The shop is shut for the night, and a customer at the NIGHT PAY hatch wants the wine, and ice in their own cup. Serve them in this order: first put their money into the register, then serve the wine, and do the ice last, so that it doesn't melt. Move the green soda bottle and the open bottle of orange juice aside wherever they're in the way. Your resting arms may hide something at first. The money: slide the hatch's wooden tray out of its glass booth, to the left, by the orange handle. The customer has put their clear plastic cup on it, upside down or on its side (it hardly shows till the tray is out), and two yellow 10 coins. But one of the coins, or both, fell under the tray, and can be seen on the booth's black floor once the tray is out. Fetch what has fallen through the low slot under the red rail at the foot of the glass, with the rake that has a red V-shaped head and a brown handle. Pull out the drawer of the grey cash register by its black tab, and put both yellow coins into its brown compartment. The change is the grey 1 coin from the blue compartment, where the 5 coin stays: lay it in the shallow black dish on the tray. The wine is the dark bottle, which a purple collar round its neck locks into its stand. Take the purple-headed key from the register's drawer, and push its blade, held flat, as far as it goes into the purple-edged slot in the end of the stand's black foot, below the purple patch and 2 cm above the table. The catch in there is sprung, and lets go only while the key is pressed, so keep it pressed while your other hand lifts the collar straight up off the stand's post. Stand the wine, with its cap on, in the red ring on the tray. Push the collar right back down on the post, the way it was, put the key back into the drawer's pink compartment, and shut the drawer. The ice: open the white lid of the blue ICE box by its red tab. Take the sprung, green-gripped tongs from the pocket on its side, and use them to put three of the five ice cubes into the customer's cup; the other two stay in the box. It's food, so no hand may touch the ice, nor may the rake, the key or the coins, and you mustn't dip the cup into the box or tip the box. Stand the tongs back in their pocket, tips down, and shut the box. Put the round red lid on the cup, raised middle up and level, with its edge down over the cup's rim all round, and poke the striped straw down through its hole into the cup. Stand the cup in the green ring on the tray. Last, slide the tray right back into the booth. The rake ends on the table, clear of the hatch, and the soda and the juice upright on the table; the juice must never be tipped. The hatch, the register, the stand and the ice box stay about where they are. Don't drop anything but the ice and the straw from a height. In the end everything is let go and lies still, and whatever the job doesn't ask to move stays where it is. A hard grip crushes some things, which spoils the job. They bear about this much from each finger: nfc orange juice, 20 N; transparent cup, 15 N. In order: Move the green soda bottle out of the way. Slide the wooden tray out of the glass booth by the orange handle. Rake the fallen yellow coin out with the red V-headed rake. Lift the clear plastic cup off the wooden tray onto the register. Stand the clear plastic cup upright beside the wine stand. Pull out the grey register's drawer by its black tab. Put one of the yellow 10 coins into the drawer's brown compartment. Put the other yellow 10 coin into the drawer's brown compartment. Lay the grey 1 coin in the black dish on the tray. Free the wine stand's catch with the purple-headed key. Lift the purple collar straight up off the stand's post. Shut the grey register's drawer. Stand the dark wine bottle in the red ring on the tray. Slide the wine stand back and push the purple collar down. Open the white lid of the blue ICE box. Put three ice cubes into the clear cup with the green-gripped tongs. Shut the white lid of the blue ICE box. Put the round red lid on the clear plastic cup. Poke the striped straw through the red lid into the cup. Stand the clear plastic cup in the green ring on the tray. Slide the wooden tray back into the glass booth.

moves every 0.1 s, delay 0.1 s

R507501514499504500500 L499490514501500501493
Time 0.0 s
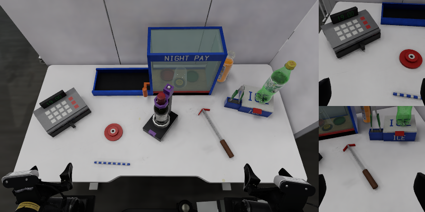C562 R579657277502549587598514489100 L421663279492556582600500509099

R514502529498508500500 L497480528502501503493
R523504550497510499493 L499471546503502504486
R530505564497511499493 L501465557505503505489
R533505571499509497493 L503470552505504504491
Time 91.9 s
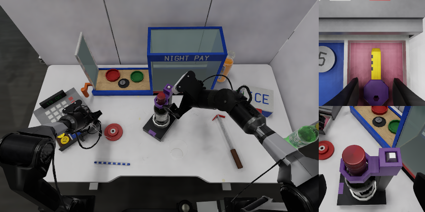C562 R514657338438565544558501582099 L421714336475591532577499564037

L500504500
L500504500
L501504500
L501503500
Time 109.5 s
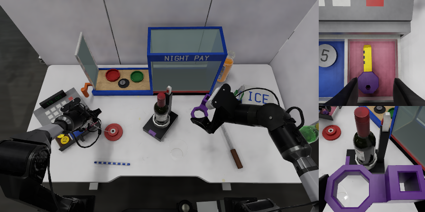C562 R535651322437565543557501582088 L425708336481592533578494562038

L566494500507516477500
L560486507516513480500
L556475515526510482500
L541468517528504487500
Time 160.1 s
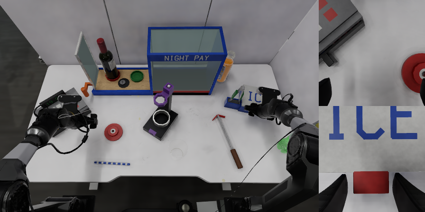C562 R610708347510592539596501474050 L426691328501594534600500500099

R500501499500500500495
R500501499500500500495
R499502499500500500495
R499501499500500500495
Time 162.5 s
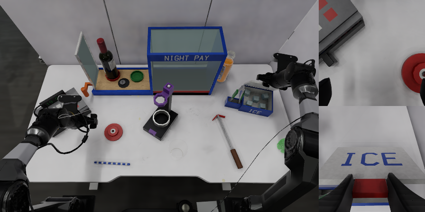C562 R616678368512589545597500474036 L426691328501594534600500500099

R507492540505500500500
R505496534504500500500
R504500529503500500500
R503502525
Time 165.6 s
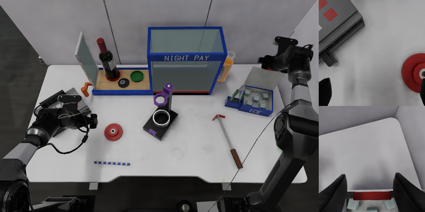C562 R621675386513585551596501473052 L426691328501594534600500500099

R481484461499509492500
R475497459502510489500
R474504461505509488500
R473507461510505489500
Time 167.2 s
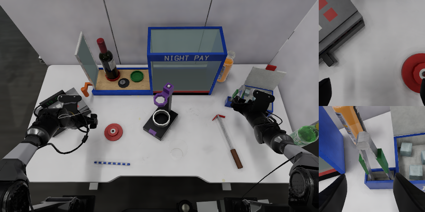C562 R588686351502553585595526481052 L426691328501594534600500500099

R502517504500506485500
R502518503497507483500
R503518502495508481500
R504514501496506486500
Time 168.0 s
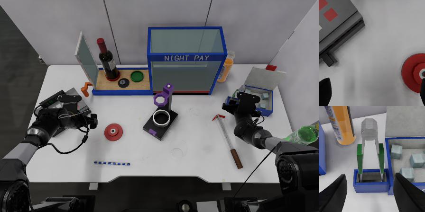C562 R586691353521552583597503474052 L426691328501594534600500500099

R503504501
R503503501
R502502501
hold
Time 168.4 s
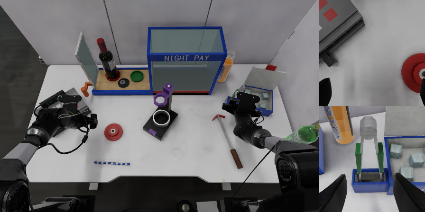C562 R587692353521553582596502474052 L426691328501594534600500500099

hold
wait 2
R502505508
R503509517500499500500
R505512523
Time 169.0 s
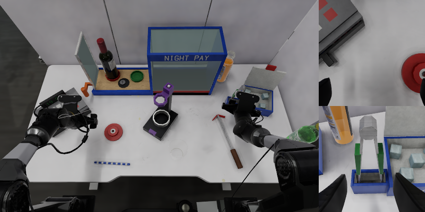C562 R587693354522553582596502473052 L426691328501594534600500500099

R505511524
R505511521
R504509519
R503506512
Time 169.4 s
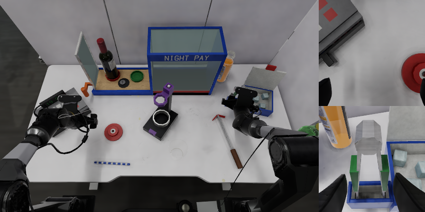C562 R589697362522553582596501474052 L426691328501594534600500500099

R501502506
hold
hold
hold
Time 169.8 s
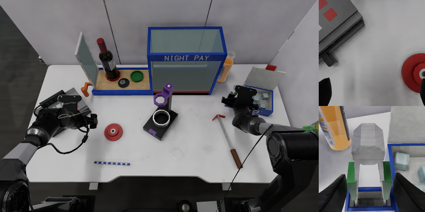C562 R590698364521553582597501474052 L426691328501594534600500500099

hold
hold
hold
R500500500501500500482
R500500500501500500482
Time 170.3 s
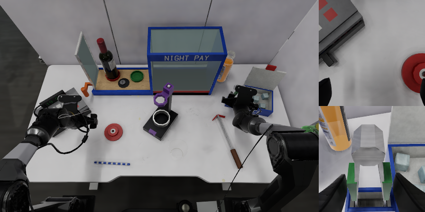C562 R590698364521553582597502474048 L426691328501594534600500500099

R500500500500500500491
hold
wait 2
R500488499
R500475499
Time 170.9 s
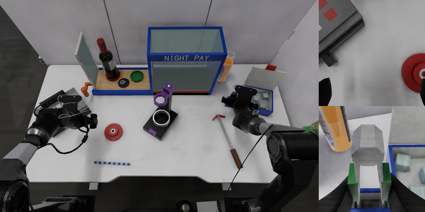C562 R589698364521552583597502474036 L426691328501594534600500500099

R500463499
R500455500
R503457500
R506461500502499501500
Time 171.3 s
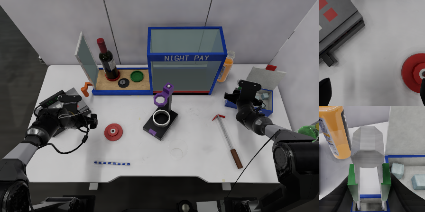C562 R590688364521553582597501474036 L426691328501594534600500500099

R515473499503498502500
R523482498504498502500
R531488498503499503500
R534490497502499502500
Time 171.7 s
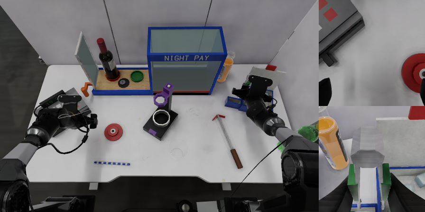C562 R597680364520551584597504474036 L426691328501594534600500500099

R542493496499500500500
R548493497498501498500
R537504501499501497500
R522518504
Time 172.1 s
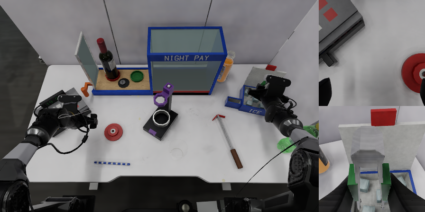C562 R612680362522552583596504473036 L426691328501594534600500500099

R508518504
R501509503
hold
hold
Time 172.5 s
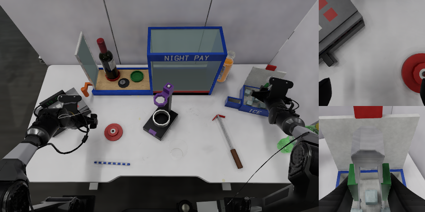C562 R615684363522552582596502473036 L426691328501594534600500500099

hold
hold
hold
hold
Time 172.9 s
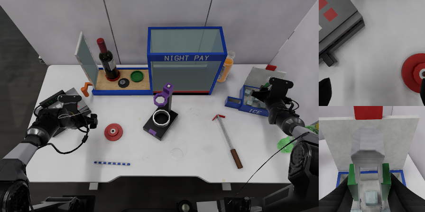C562 R615684363522552583596502473036 L426691328501594534600500500099

hold
hold
R503503509
R505507519499500500500
R505515518
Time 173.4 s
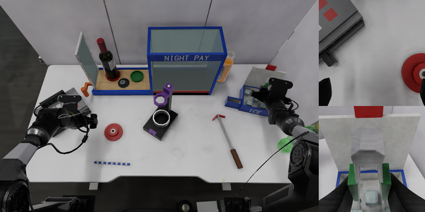C562 R615686364522552582596502473036 L426691328501594534600500500099

R503519513
R501524506
R501523504
R501515503
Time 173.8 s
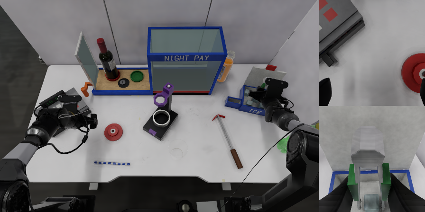C562 R616693368522553582596502473036 L426691328501594534600500500099

R501507501
hold
hold
hold
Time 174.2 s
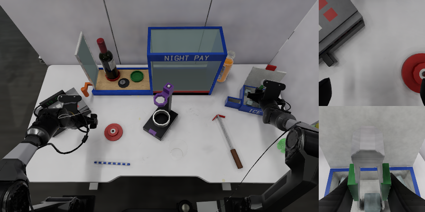C562 R616696368521553582596502473036 L426691328501594534600500500099

hold
R501500500500501500493
R501500500500501500493
hold
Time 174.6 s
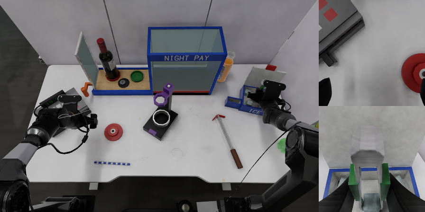C562 R616696368522553582596502473032 L426691328501594534600500500099

hold
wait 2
R499491500
R499483500
R499475500
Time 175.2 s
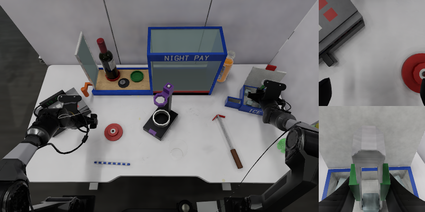C562 R617696368523553582596502472031 L426691328501594534600500500099

R500469501
R500459502
R499453501
R482455489499497501500
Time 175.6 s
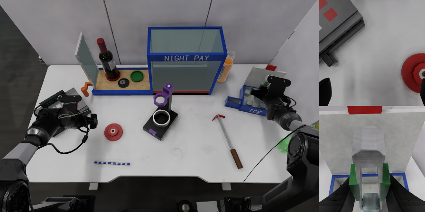C562 R617687368523553581596502472031 L426691328501594534600500500099

R465460478498494501500
R448473466497490501500
R439485457496488501500
R435492453496486501500
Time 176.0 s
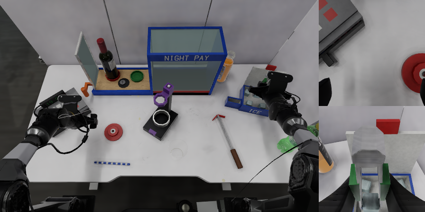C562 R606675361517554582598503478031 L426691328501594534600500500099

R434492452497484500500
R434491453499483500500
R435491453500482500500
R436491453501480500500
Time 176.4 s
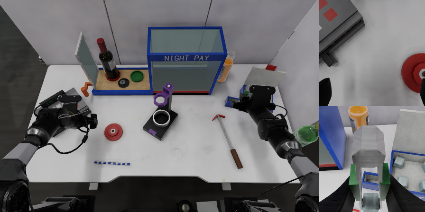C562 R583672346501556583600503497031 L426691328501594534600500500099

R436491453502478500500
R436491453502477500500
R436492452502475501500
R436492452502474501500
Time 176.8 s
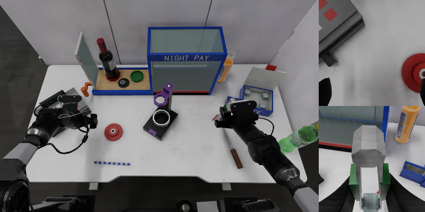C562 R560669331480554582597503522031 L426691328501594534600500500099

R436492451501473501500
R436493451500472500500
R436493451500471499500
R441497454499474499500
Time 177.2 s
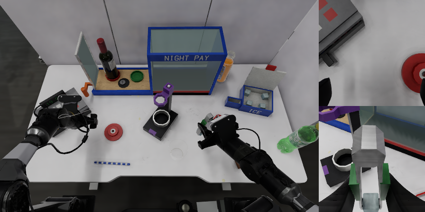C562 R538666315454552572585503552031 L426691328501594534600500500099

R445499458499476499500
R465509473500485499500
R481521487500492499500
R493517497
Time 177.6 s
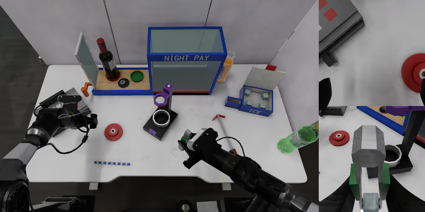C562 R522668303438553558570503572031 L426691328501594534600500500099

R497510499
R498502500
hold
hold
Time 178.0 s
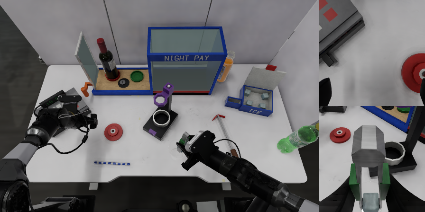C562 R521671302438553557569503572031 L426691328501594534600500500099

hold
hold
hold
hold
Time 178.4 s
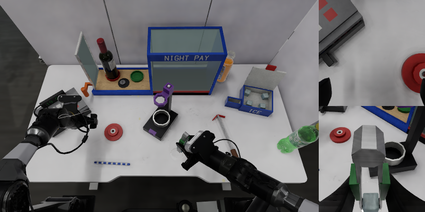C562 R521671302438553557569503573031 L426691328501594534600500500099

hold
R500510499
R500520499501499500500
R500527500
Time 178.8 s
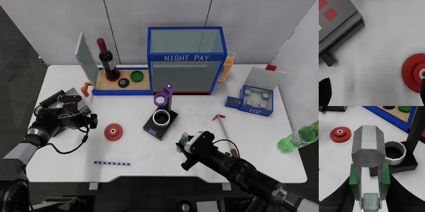C562 R521673302437553557568503573031 L426691328501594534600500500099

R500530501
R500528501
R500525502
R501515503
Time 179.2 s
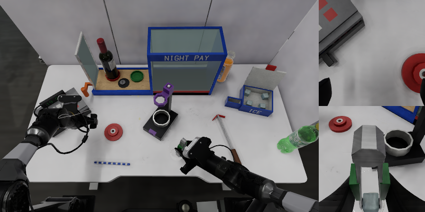C562 R520684301437554556567502574031 L426691328501594534600500500099

R501505503
R501500502500502501504
R501499502
R502500502
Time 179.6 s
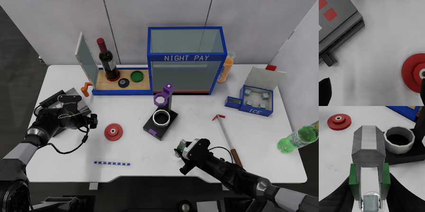C562 R520686302436553556567502574034 L426691328501594534600500500099

R502500502
hold
hold
R500486500
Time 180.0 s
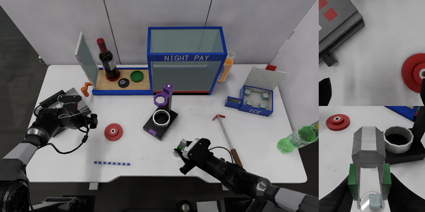C562 R520686302437553557568503573036 L426691328501594534600500500099

R500472500
R500458500
R499452500
R513458508500505501500
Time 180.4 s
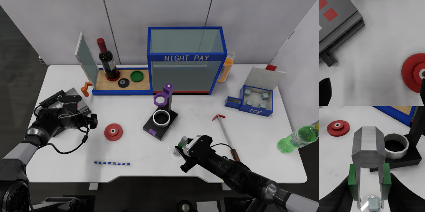C562 R520678302437553557569503573036 L426691328501594534600500500099

R526466516500511502500
R546483529500521504500
R559495538500528506500
R566502543500532506500
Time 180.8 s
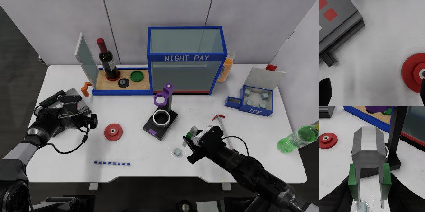C562 R530669309445551566578504562036 L426691328501594534600500500099

R568504544500532506500
R569504545500532505500
R569506545500531504500
R569507545500530503500
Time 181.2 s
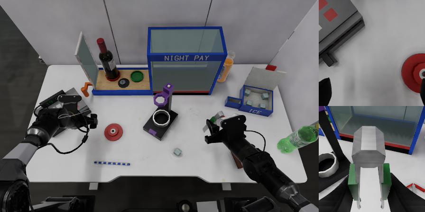C562 R553671323470550582595509530036 L426691328501594534600500500099

R568504546501530503500
R568501548501529500500
R570501548501528499500
R569502546500526496500
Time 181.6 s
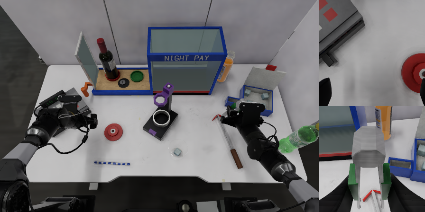C562 R575675338498551586599511496036 L426691328501594534600500500099

R568503544500525495500
R562505539498523494500
R558508536497522494500
R539516525498514496500
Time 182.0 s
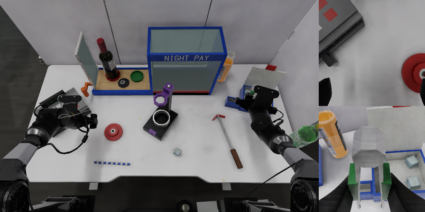C562 R597678352524552582595506468036 L426691328501594534600500500099

R523523516499508498500
R510516508501503500500
R504505505
R502497503
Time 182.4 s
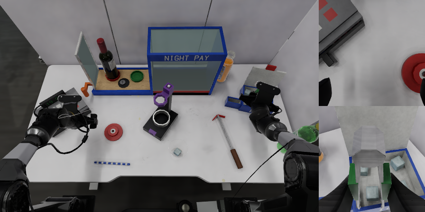C562 R604685356533554577591503459036 L426691328501594534600500500099

R502496502
R502497501
R502497501
R501497501
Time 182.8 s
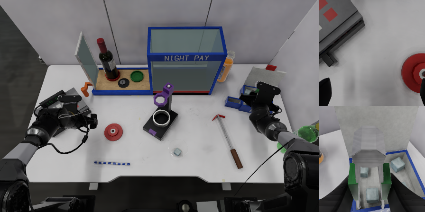C562 R605685357533553578591503459036 L426691328501594534600500500099

R501498501
R500498501
R500498501
hold
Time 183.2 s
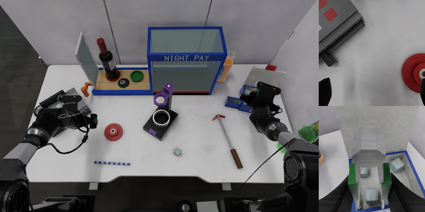C562 R605685357533553578591503459036 L426691328501594534600500500099

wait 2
R504502510
R509505519
R507515517
R503525509
R500530503
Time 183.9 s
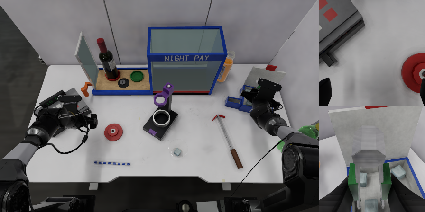C562 R607687362534552578591503459036 L426691328501594534600500500099

R500530501
R500522498
R500514496
R500507496
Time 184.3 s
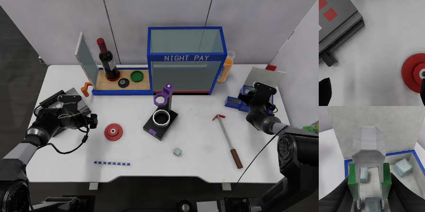C562 R607694363533552579591503459036 L426691328501594534600500500099

R501506497
R500506496
R500506496
R500505497498500500493
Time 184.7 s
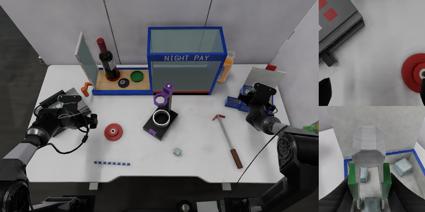C562 R608694362534552579591503459036 L426691328501594534600500500099

R500503498499500500493
R500502499
hold
hold
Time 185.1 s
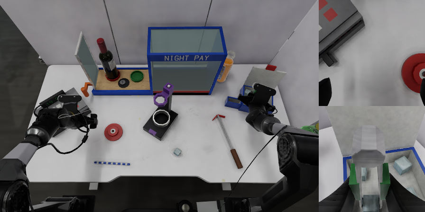C562 R608695362534552578591503459032 L426691328501594534600500500099

hold
R500493499
R500484499
R500475499
R500467500
R498456502
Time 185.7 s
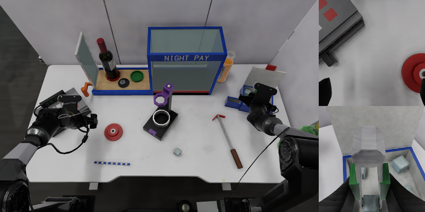C562 R608692361534554577591501459032 L426691328501594534600500500099

R497449502
R478453492504493502500
R460461481505486504500
R442473472505480505500
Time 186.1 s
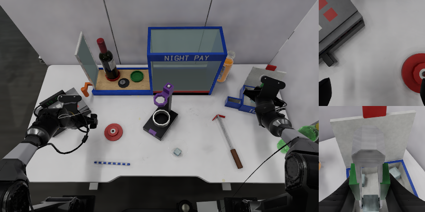C562 R606679359533553579592503460032 L426691328501594534600500500099

R433483466504476506500
R428486461503474505500
R426486458502473504500
R425486457501472502500
